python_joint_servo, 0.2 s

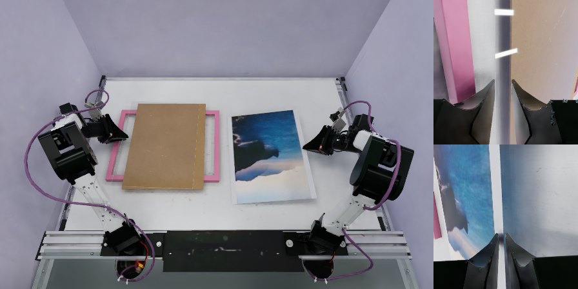R joints -25 105 59 -25 -51 -3, 353 -327 56, 52 61 -59, 1 -70 -72, 7. L joints 30 125 88 -42 52 13, 412 401 39, 49 -62 -61, 0 -71 71, 17. Camera -156 28 934, 51 0 -86, 0 -100 0
right.servo_j([-0.431, 1.824, 1.026, -0.428, -0.896, -0.049])
right.gripper.move(0.007)
left.servo_j([0.528, 2.189, 1.536, -0.739, 0.911, 0.235])
left.gripper.move(0.017)

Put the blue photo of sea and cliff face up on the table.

right.servo_j([-0.444, 1.893, 1.075, -0.486, -0.857, -0.118])
right.gripper.move(0.000)
left.servo_j([0.529, 2.187, 1.541, -0.765, 0.957, 0.209])
left.gripper.move(0.014)
